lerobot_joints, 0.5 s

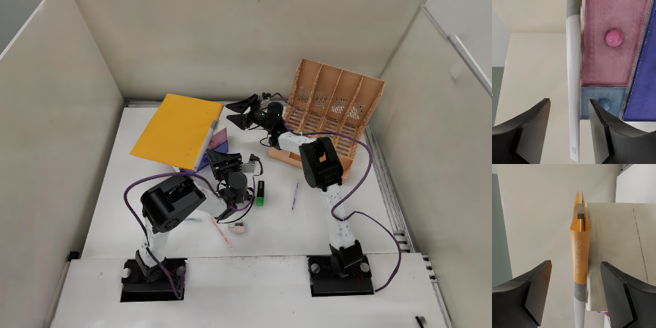R joints 22 143 102 41 -33 90, 557 55 180, 56 83 0, 0 0 -100, 54. L joints -54 114 47 70 -75 93, 354 120 176, 93 37 1, 1 0 -100, 46. Camera -171 22 969, 52 -2 -85, -2 -100 1
{"right_j1.pos": 21.7, "right_j2.pos": 142.8, "right_j3.pos": 102.3, "right_j4.pos": 40.6, "right_j5.pos": -33.4, "right_j6.pos": 90.4, "right_grip.pos": 58, "left_j1.pos": -53.6, "left_j2.pos": 114.3, "left_j3.pos": 46.7, "left_j4.pos": 70.2, "left_j5.pos": -74.9, "left_j6.pos": 92.8, "left_grip.pos": 49}

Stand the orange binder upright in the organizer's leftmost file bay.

{"right_j1.pos": 24.8, "right_j2.pos": 152.0, "right_j3.pos": 120.0, "right_j4.pos": 31.2, "right_j5.pos": -30.2, "right_j6.pos": 90.4, "right_grip.pos": 58, "left_j1.pos": -47.2, "left_j2.pos": 117.7, "left_j3.pos": 51.1, "left_j4.pos": 70.5, "left_j5.pos": -81.8, "left_j6.pos": 94.2, "left_grip.pos": 49}
